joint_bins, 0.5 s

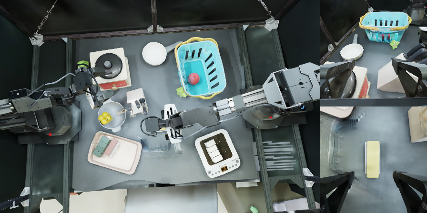R joints 9 14 15 -6 42 8, -60 -13 64, 1 32 -95, 100 8 3, 65. L joints 19 -43 65 69 2 -65, 107 174 201, 33 -86 -40, -94 -32 -7, 64. Camera -143 11 908, 20 -1 -98, -7 -100 -1

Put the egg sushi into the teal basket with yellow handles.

126 133 123 130 124 123 255 128 128 128 128 128 128 253
